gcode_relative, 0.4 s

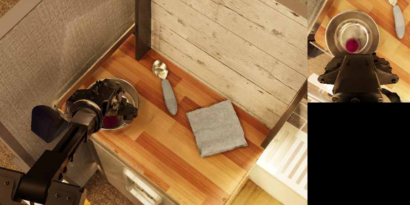R 236 111 71, 17 11 -98, 58 -82 1, 48. Camera 29 -156 843, 33 26 -91, 63 -78 0

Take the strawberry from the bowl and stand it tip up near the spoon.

G91 G1 X-1.3 Y12.3 Z-1.9 A0.6 B0.8 C-1.9 S48.4
